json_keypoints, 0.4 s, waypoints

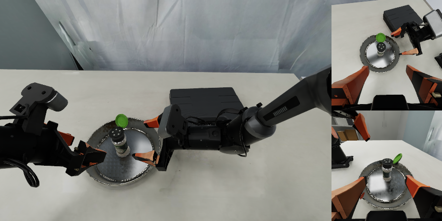R 249 47 105, 18 92 -35, 98 -19 2, 99. L 175 162 180, 43 -39 -81, -46 -87 18, 99. Camera -6 -19 485, 69 2 -72, 2 -100 -1
{"right": {"points": [227.3, -63.3, 147.1, 190.8, 58.0, 103.5, 307.6, 35.7, 105.9]}, "left": {"points": [124.0, 209.3, 277.8, 148.1, 110.1, 191.0, 202.7, 213.8, 169.4]}}

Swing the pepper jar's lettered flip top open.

{"right": {"points": [227.0, -69.6, 156.2, 190.9, 52.9, 115.5, 308.0, 29.8, 117.4]}, "left": {"points": [123.8, 209.7, 277.7, 147.1, 109.9, 191.1, 202.7, 213.8, 169.3]}}
